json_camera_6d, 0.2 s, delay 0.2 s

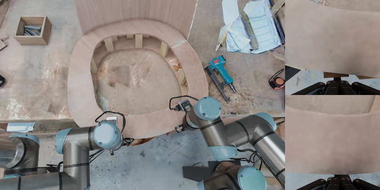R 197 150 865, -2 36 93, 89 -41 18, 0. L -113 222 842, -2 35 94, 100 -8 4, 0. Camera 999, 2 -35 -94
{"right": {"position": [0.197, 0.150, 0.865], "rotation": [-0.450, -0.836, 0.314, 0.893, -0.415, 0.176], "gripper": 0.000}, "left": {"position": [-0.113, 0.222, 0.842], "rotation": [-0.087, -0.935, 0.345, 0.996, -0.076, 0.045], "gripper": 0.000}}

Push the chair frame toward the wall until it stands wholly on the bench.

{"right": {"position": [0.196, 0.148, 0.867], "rotation": [-0.451, -0.834, 0.318, 0.893, -0.415, 0.176], "gripper": 0.000}, "left": {"position": [-0.113, 0.220, 0.842], "rotation": [-0.087, -0.935, 0.345, 0.996, -0.076, 0.044], "gripper": 0.000}}
